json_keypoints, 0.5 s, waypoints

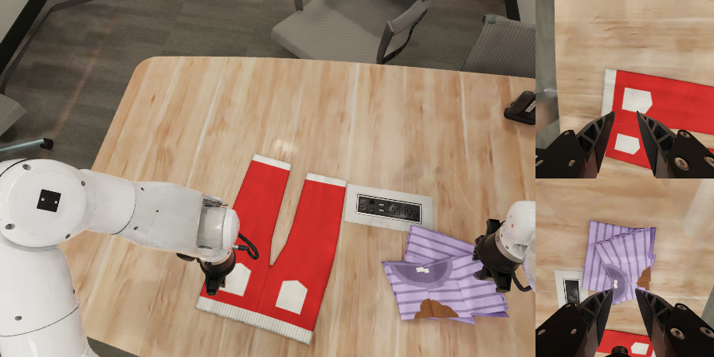R 419 -444 191, 0 0 -100, -100 -9 0, 35. L 298 99 119, -8 -2 -100, 99 9 -9, 32. Camera 90 -53 1054, 45 10 -89, 21 -98 0
{"right": {"points": [418.7, -444.1, 310.6, 445.9, -441.7, 190.6, 391.5, -446.5, 190.6]}, "left": {"points": [307.8, 101.9, 238.3, 323.8, 101.3, 116.5, 271.7, 96.5, 121.0]}}

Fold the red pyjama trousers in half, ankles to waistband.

{"right": {"points": [418.5, -444.0, 310.5, 445.6, -441.8, 190.5, 391.7, -446.5, 190.4]}, "left": {"points": [377.2, 3.7, 244.7, 401.4, 4.6, 124.2, 359.9, -29.3, 127.6]}}
